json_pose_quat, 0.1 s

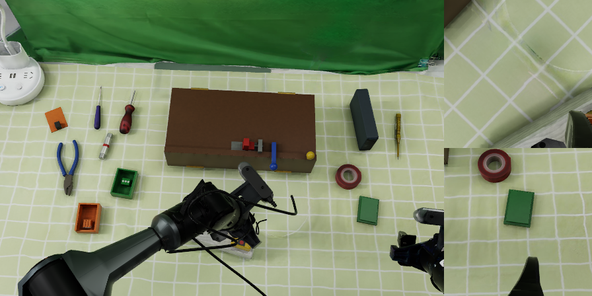R 248 -330 178, 58 0 -82, 0 -100 0, 58. L 288 -9 93, 21 -24 -95, -74 -68 1, 18. Camera 11 9 1027, 42 3 -91, 7 -100 0
{"right": {"position": [0.248, -0.330, 0.178], "rotation": [0.001, 0.953, 0.001, 0.304], "gripper": 0.058}, "left": {"position": [0.288, -0.009, 0.093], "rotation": [0.071, 0.904, -0.396, 0.146], "gripper": 0.018}}

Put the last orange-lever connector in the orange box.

{"right": {"position": [0.247, -0.330, 0.178], "gripper": 0.060}, "left": {"position": [0.294, 0.025, 0.094], "rotation": [0.066, 0.921, -0.350, 0.156], "gripper": 0.013}}
